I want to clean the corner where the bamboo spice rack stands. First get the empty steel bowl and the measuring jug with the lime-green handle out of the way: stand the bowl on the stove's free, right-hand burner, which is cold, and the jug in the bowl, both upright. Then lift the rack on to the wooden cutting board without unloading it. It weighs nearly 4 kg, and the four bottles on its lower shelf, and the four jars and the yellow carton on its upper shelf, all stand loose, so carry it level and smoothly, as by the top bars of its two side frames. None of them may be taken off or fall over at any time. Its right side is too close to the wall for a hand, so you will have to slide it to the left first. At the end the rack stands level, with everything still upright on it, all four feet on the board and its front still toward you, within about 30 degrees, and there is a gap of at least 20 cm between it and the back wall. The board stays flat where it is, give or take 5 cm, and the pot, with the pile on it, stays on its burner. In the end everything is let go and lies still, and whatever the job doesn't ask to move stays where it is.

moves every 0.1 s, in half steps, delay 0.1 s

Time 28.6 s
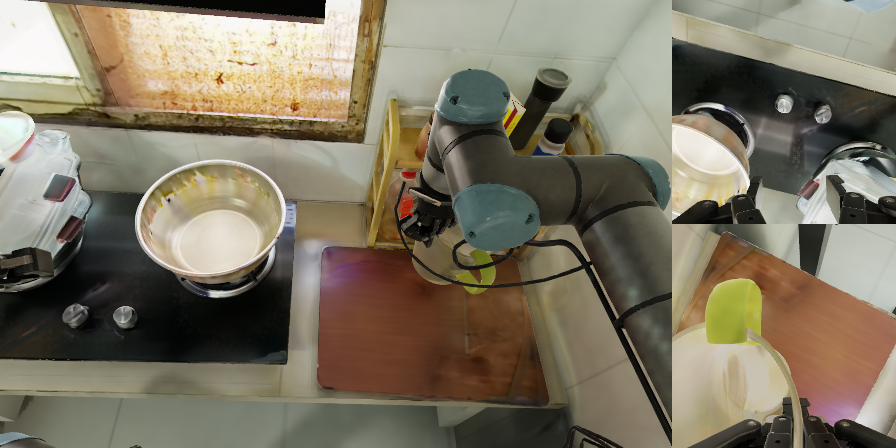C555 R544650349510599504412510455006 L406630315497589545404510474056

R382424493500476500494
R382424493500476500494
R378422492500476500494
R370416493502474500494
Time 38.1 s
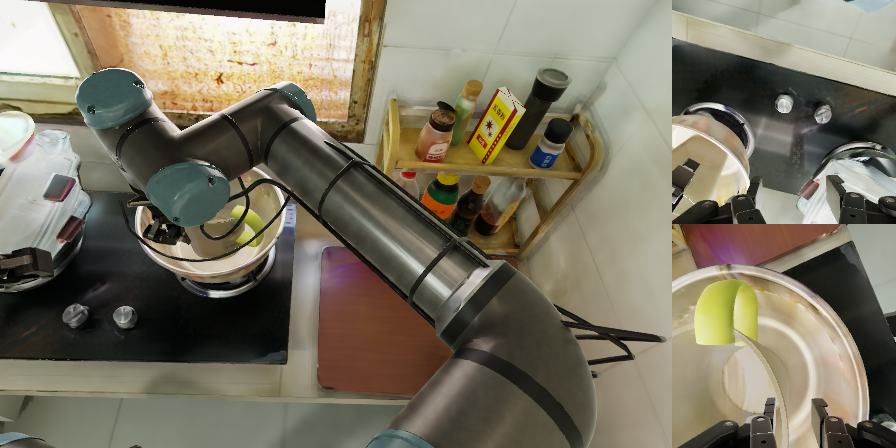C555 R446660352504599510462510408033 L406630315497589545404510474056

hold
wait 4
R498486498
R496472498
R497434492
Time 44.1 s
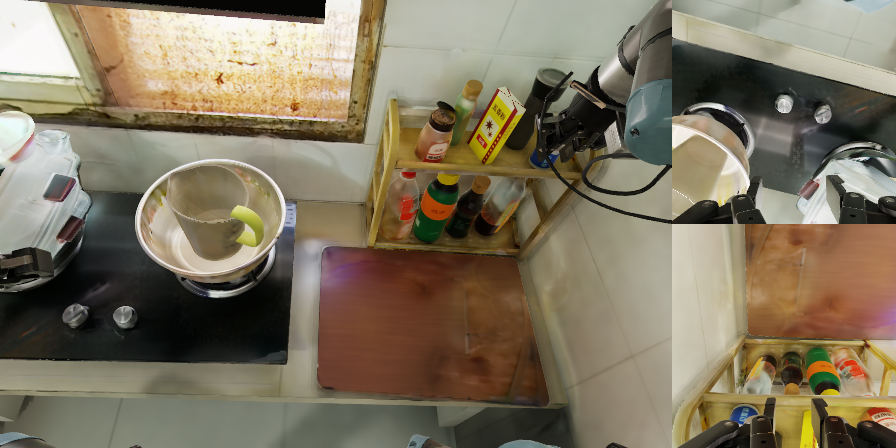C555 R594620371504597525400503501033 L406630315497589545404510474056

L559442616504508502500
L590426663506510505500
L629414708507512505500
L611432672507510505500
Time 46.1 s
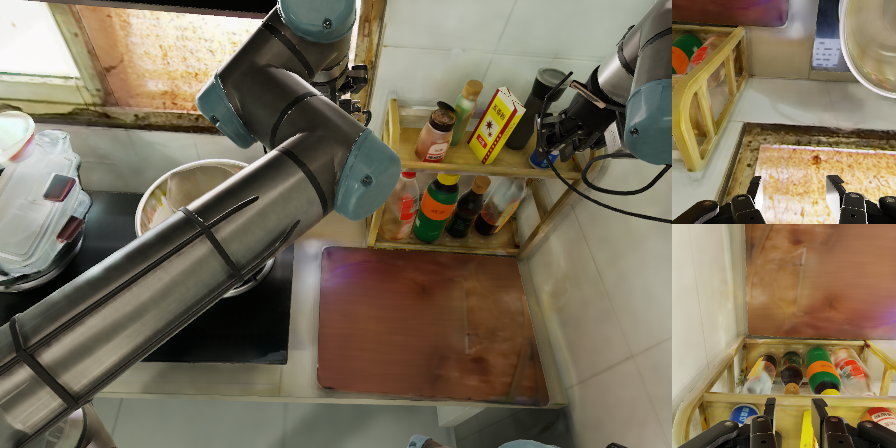C555 R594620371504597525400503501033 L503619399503581559400507495056

L712564546508508499500
L671554534506508499500
L619538520506504499500
L571522512
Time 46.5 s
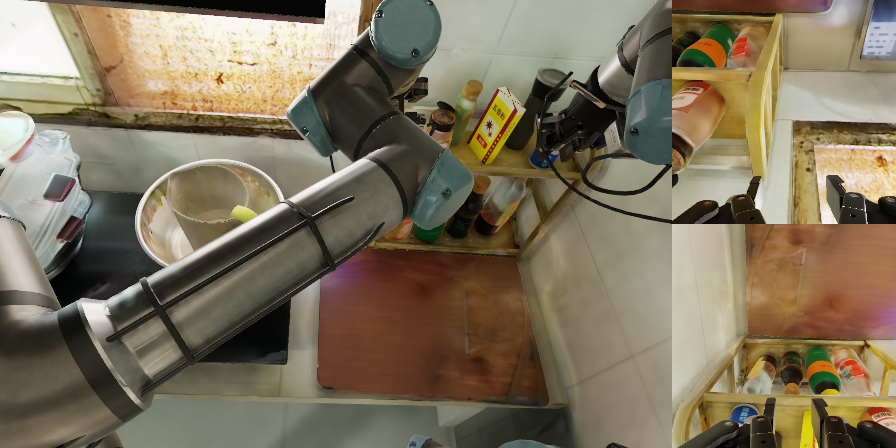C555 R594620371504597525400503501033 L527626405505579561400507499056

L538512506
L518506502
L508502501
L504500500
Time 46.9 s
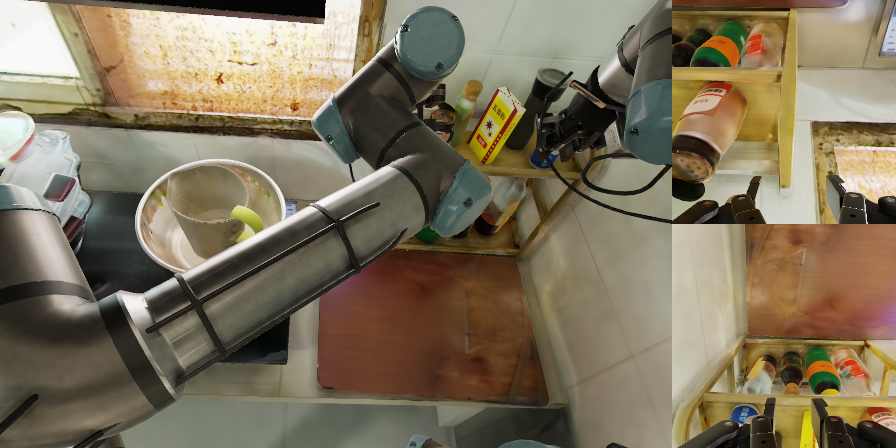C555 R594620371504597525400503501033 L533628406506578562400508500056

hold
hold
hold
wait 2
L502510504498500500477
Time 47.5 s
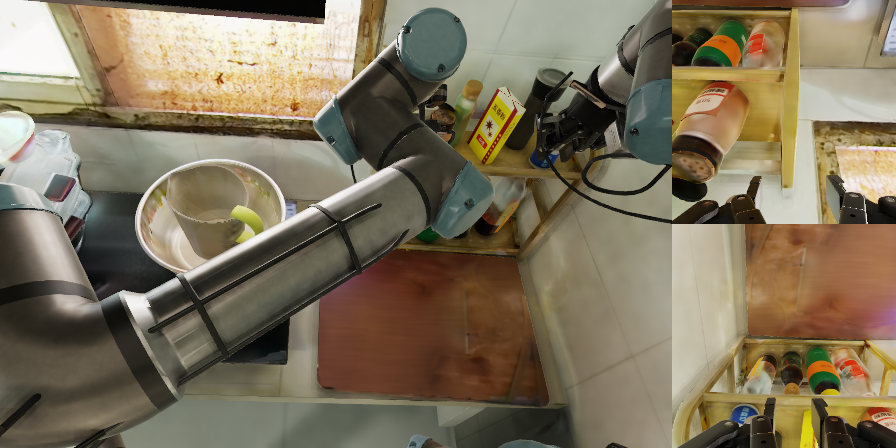C555 R594620371504597525400503501033 L534628406506578562400508500056

L503520508498500502477
L503530510498500502477
L502534514
L502534514500500500492
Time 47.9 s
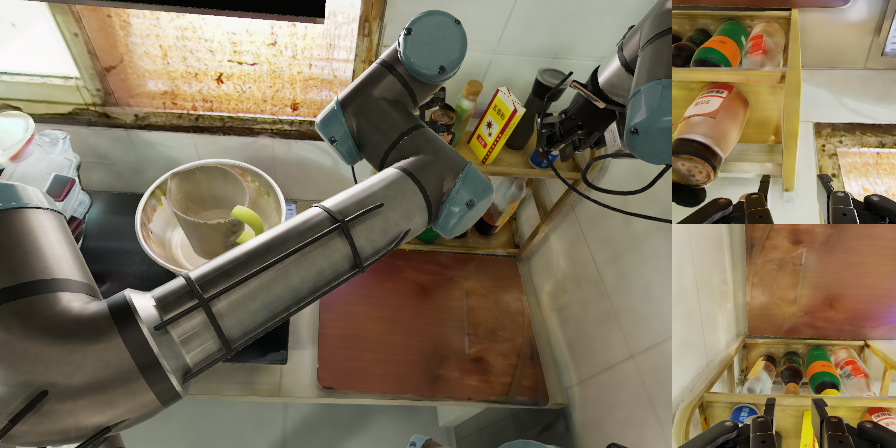C555 R594620371504597525400503501033 L534630407506578562400507500037

L503536512
L503532510
L501528510
L501526508
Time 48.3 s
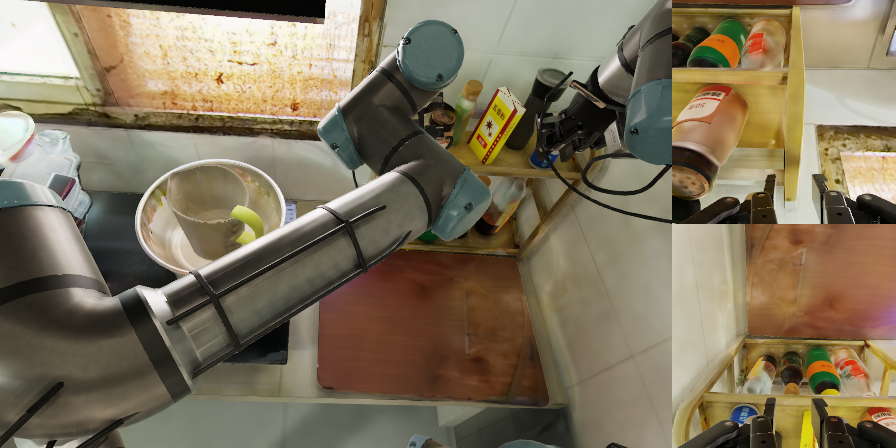C555 R594620371504597525400503501033 L535633408506578562400507500033

L501524508
L501524508
L499522508
L499522506
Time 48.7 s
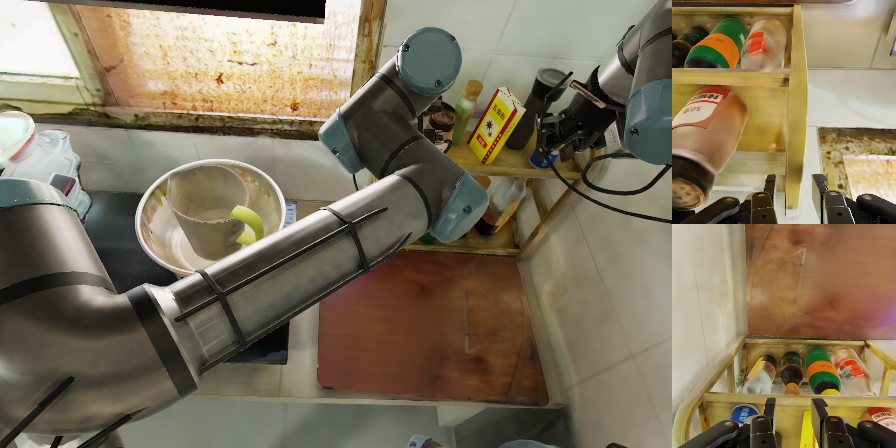C555 R594620371504597525400503501033 L535636409506578562400508500033

L499520506
L499518506
L499516506
L500514504
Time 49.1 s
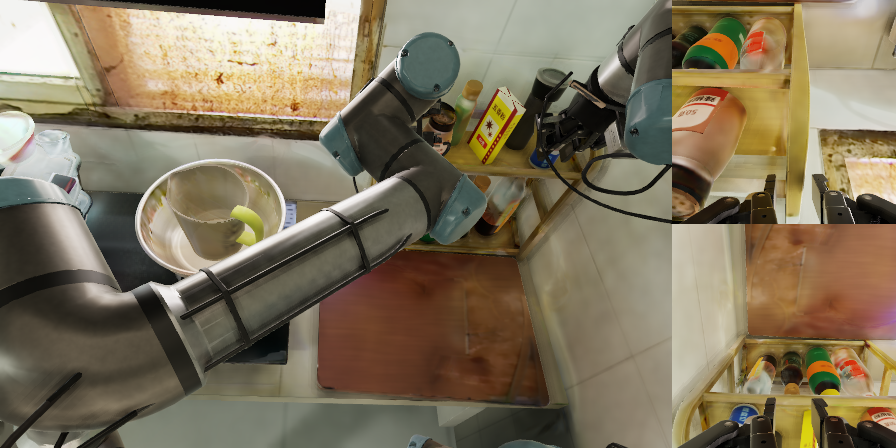C555 R594620371504597525400503501033 L536638410506578562400508500033

L500514504
L500514504
L498514504
L498512504
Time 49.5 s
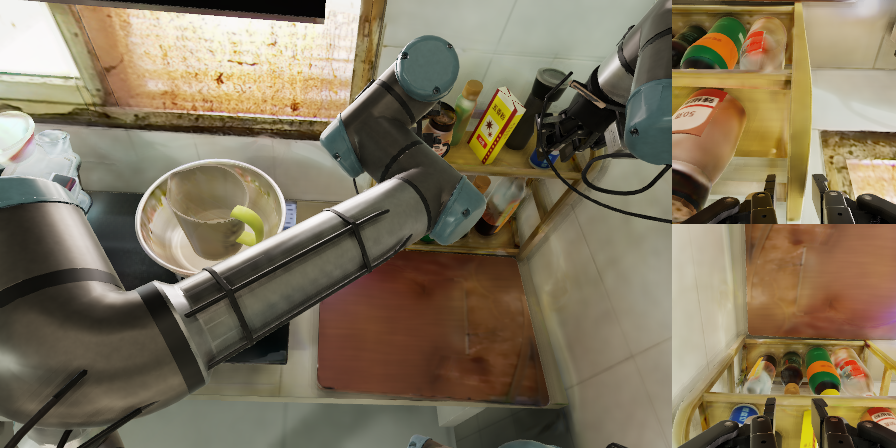C555 R594620371504597525400503501033 L536639411506578562400508500033

L498512504
L498512504
L500512504
L500512504
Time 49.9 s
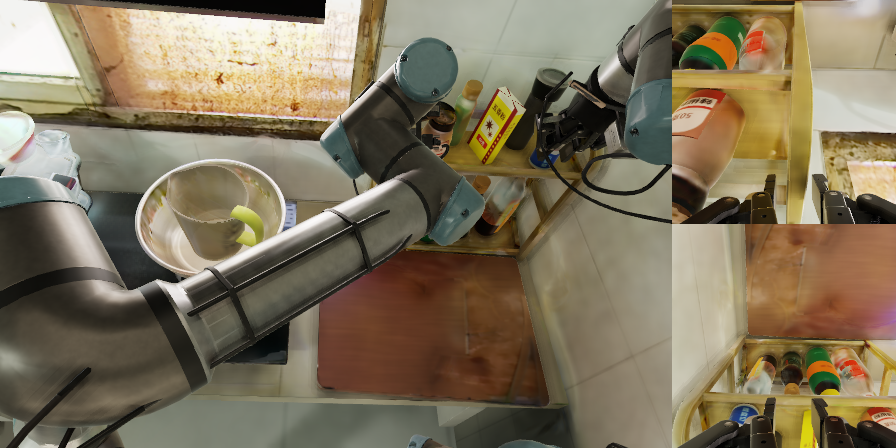C555 R594620371504597525400503501033 L536640411506578562400508500033

L500512502
L498512502
L498510502
L498508502
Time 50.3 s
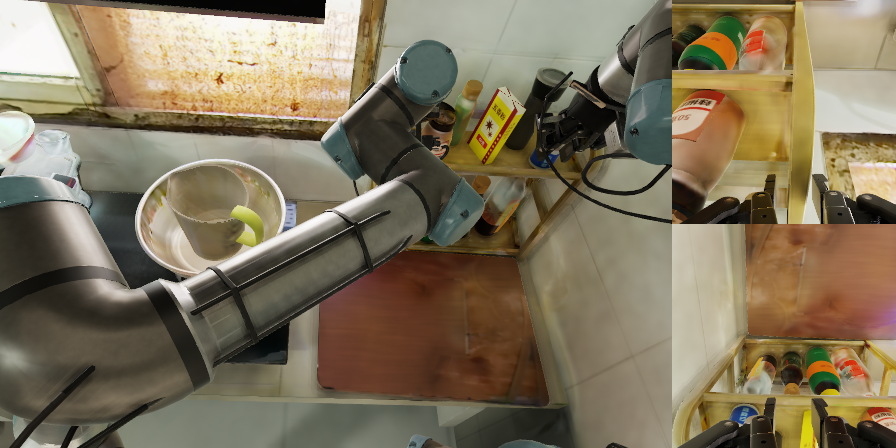C555 R594620371504597525400503501033 L536641411506578562400508500033

L498508502
L498506502
L498506502
L498504500
hold
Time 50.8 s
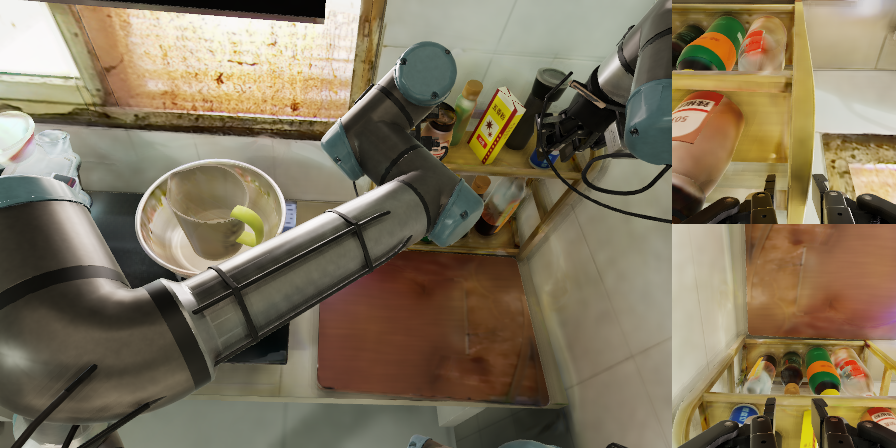C555 R594620371504597525400503501033 L536641412506578562400507500033

hold
hold
hold
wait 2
L500498500500502500467
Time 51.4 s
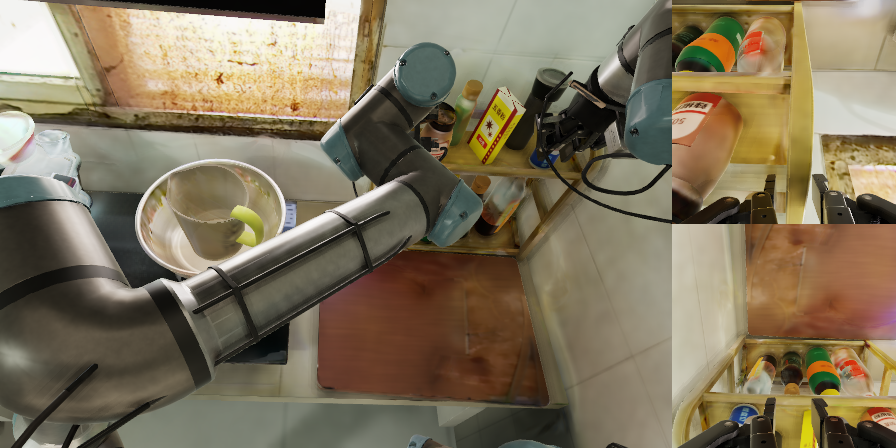C555 R594620371504597525400503501033 L536642411506579562400507500033

L500498500500502500467
L500498500500502500467
hold
L500498500500500500482
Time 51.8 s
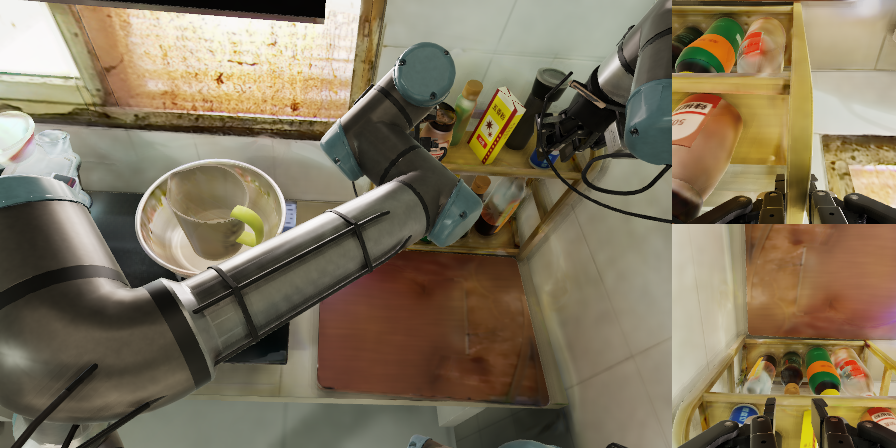C555 R594620371504597525400503501033 L536642411506579562400507501017

L500498500500500500483
L500498500500500500483
L500498500500500500483
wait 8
L500496500
L500494500
L496490502
R500500502 L492484501
R502502504 L484484502
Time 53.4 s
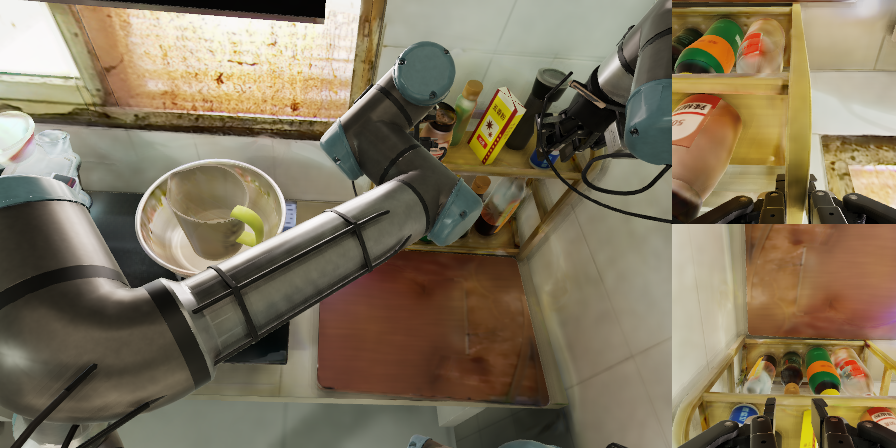C555 R594620371504597525400503501033 L536642411506579561400507501017

R501502508 L476486501
R501504512 L470486503
R500504516 L466488502
R500504518498500500500 L466490502
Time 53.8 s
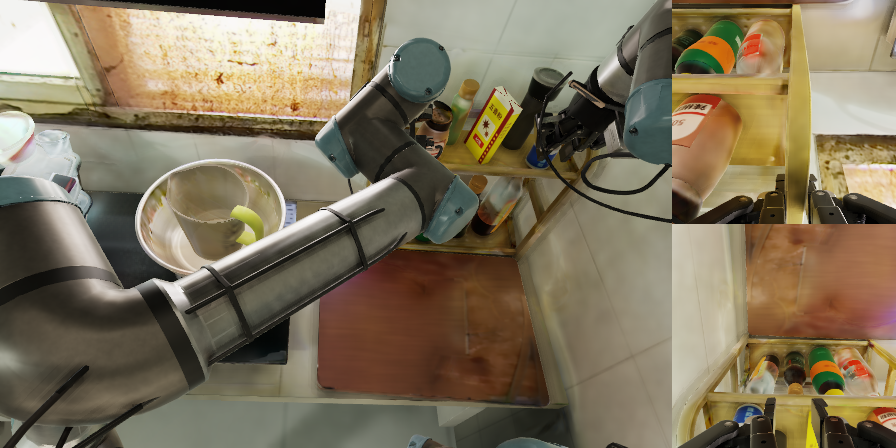C555 R594620372504597525400503501033 L533641411506579561400506501017

R500504520 L466490502
R502504520 L466490502
R501504522 L466490502
R501504522496500500500 L466490502
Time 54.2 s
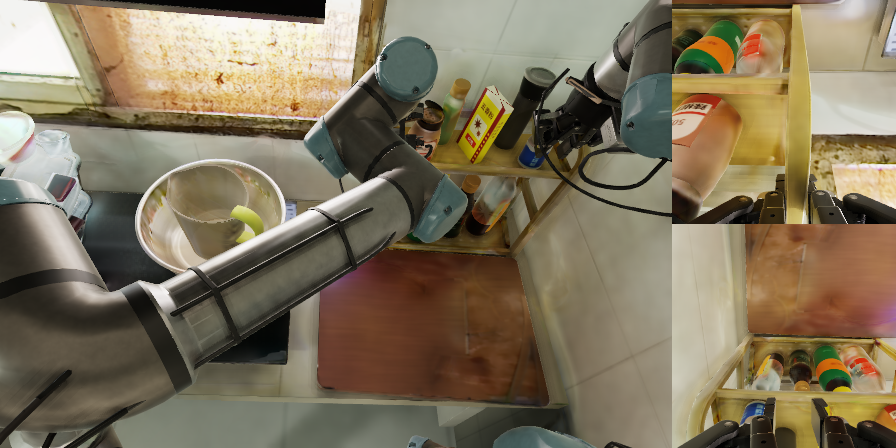C555 R594621374504597525400503501033 L529641411506579561400506501017

R501504524 L466490502
R501506526 L464490502
R501506526 L464490502
R501506528496500500500 L463492504
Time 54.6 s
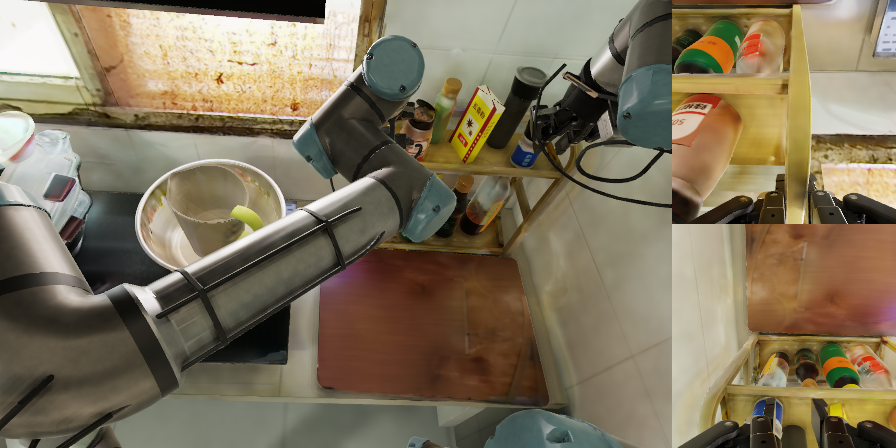C555 R594621377504597524400504501033 L525641411506579561400506501017

R501506528 L463492504
R501506530 L465492504
R501506530 L466492502
R501508530496500502500 L466490502
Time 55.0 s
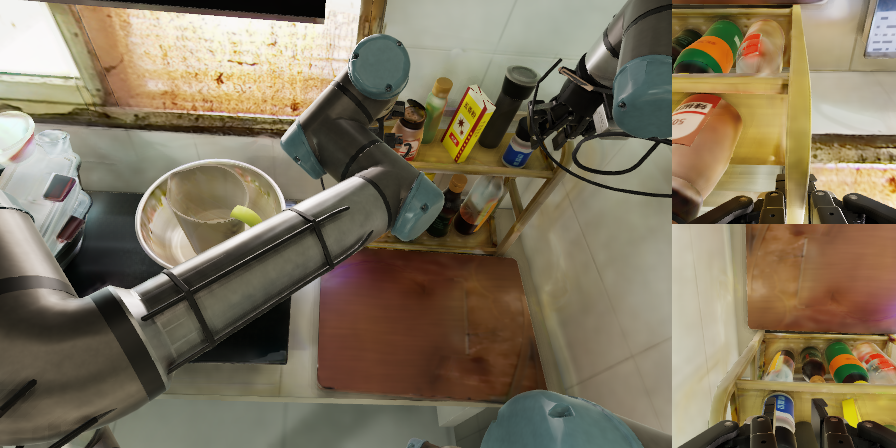C555 R594622380504597522400504501033 L521641411506579561400506501017

R500508532 L466490502
R500508532 L464490502
R500508532 L464490502
R500508534496500500500 L464492502
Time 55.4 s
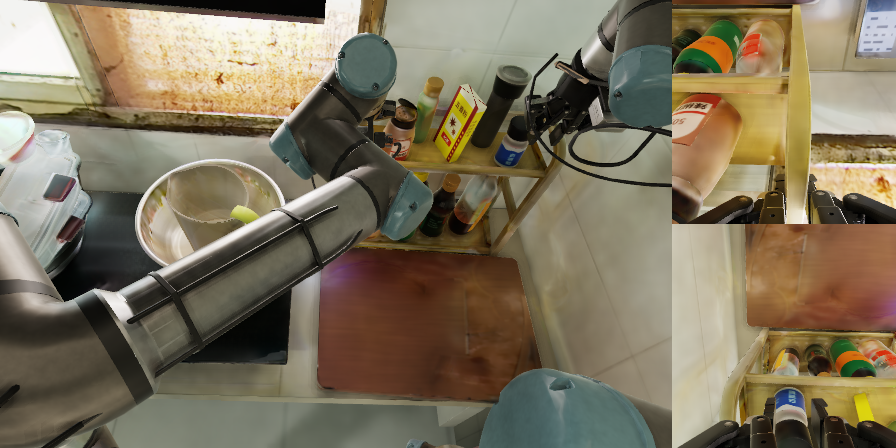C555 R594623384503598521400503501033 L517641411506579561400506501017

R500508534 L466492502
R502508536 L466492502
R502508536496500500500 L466492502
R502508536 L466492502
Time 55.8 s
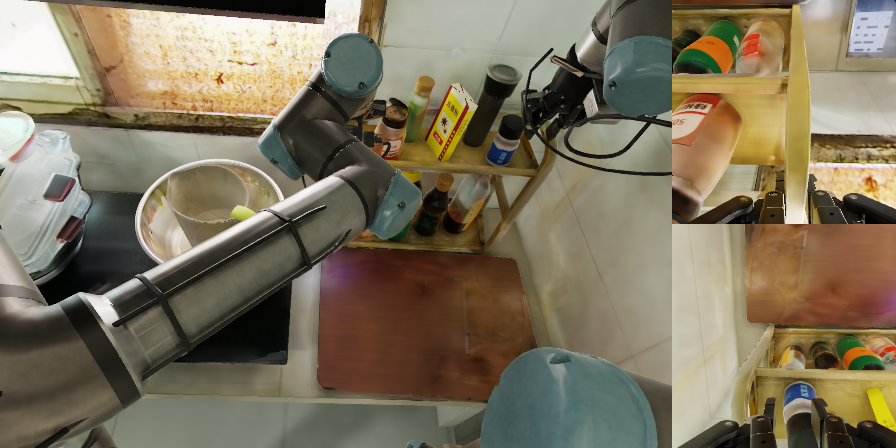C555 R594624388503598520400503501033 L513641411506579561400506501017

R502508536496500500500 L464490502
R502508536 L464490502
R500508538496500500500 L464490502
R501506530 L473492503
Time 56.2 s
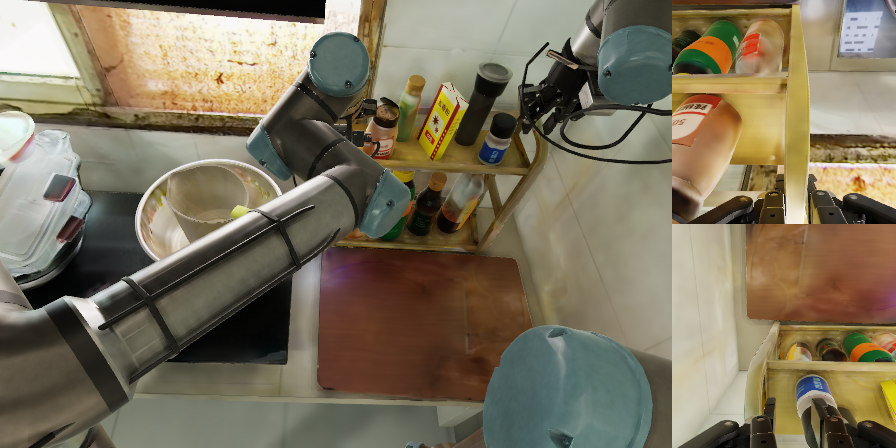C555 R594625392504598519400504501033 L509641411506579561400506501017

R501506528496500500500 L475492503
R501506526 L475492503
R501506524 L477492503
R499506524496500500500 L478492501
